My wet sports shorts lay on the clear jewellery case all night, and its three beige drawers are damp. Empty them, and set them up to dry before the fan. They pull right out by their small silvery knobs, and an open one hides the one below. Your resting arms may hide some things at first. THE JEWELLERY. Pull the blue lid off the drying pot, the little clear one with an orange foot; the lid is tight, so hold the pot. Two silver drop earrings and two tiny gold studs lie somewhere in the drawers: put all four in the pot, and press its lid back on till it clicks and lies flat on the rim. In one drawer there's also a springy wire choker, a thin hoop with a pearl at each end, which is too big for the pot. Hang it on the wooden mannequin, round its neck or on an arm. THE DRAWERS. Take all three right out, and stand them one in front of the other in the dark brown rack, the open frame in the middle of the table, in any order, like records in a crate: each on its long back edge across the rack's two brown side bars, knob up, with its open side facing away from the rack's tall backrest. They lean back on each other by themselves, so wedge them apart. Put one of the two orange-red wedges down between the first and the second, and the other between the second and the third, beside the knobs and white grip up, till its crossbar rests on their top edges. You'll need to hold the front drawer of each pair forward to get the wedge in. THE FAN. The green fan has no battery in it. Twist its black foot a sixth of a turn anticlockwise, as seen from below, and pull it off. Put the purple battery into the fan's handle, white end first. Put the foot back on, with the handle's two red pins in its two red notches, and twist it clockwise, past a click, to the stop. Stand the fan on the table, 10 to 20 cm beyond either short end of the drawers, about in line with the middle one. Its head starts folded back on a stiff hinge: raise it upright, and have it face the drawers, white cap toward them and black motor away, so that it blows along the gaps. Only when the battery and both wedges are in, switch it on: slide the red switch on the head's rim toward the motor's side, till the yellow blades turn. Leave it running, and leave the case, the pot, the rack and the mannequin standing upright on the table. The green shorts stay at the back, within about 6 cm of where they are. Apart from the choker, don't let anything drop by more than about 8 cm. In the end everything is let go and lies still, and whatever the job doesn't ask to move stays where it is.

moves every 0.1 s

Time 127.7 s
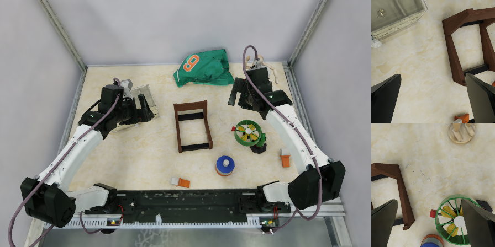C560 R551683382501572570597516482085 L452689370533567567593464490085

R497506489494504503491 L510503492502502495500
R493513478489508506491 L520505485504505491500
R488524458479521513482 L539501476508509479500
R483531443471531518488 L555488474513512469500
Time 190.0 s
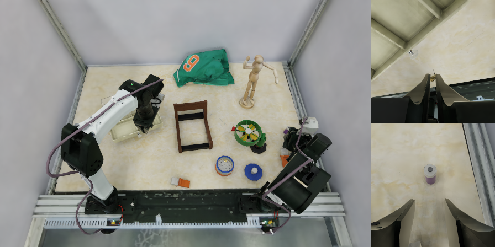C560 R608724364511544589599501487039 L456704360498599512591507459007

L566501475488546495493
L568501475489547494493
L570501475493547492493
L571501474495547490493
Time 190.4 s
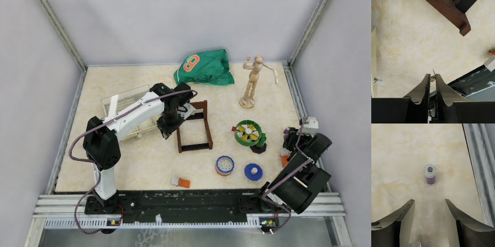C560 R608724364511544589599501487039 L478707353504600503562500422007

L573501473498545488493
L577500474501544486493
L579501474503540483493
L581501474503538482493
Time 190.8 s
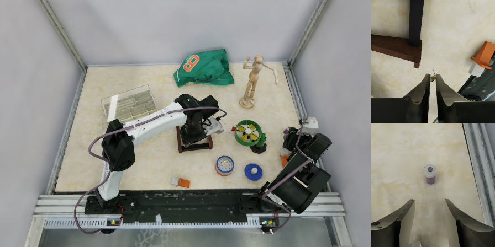C560 R608724364511544589599501487039 L499710344511599499524496403007

L581502473503533482493
L581502473503530482493
L578504472502526483493
L575505470501523484493
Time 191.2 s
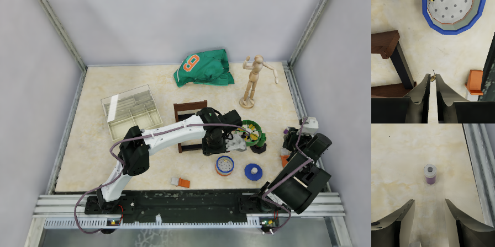C560 R608724364511544589599501487039 L521714336522598497494498400007

L565503475500518486493
L555501479500514488493
L535495487499509490493
L521491493499505492493
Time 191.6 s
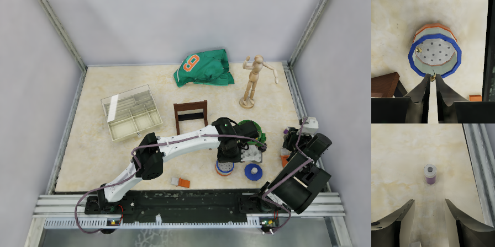C560 R608724364511544589599501487039 L535719331527596495482500402007

L512488496498503493493
L510487497498502493493
L510487497498502493493
L510487496498502493493
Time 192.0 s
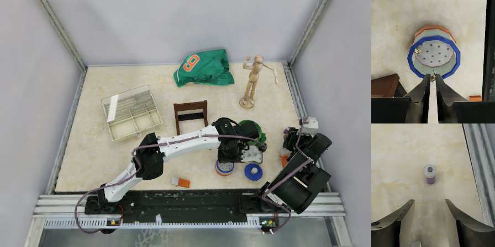C560 R608724364511544589599501487039 L535719330528596494481500402007

L509488497499502494493
L508488498499501495493
L505489499500501496493
L503491500
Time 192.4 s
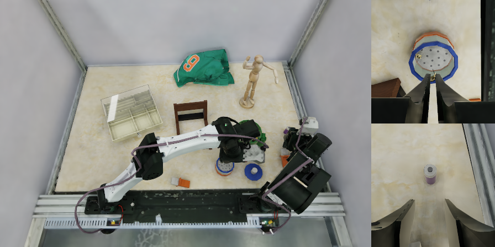C560 R608724364511544589599501487039 L538717330532595493479499402007

L500495500
L499495500
L499496500
L499496500
L498496500
L498496500
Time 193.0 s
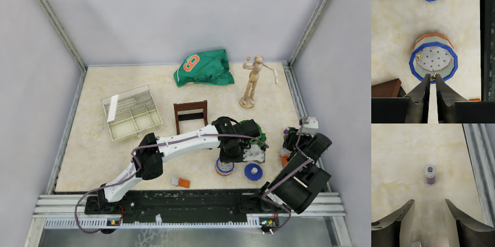C560 R608724364511544589599501487039 L538716330532594493479500402007

L498497500
hold
L498503500
L498504500
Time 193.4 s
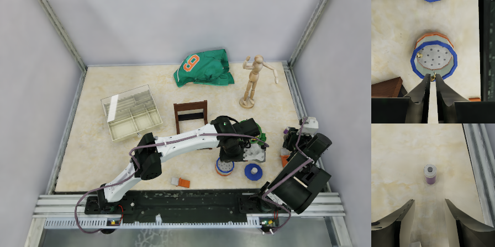C560 R608724364511544589599501487039 L538715330534594493479500402007

L498504500
L498504500
L498504500
L498504500
L498504500
L497512496
L495519492
L497517492
L506511495502500496493
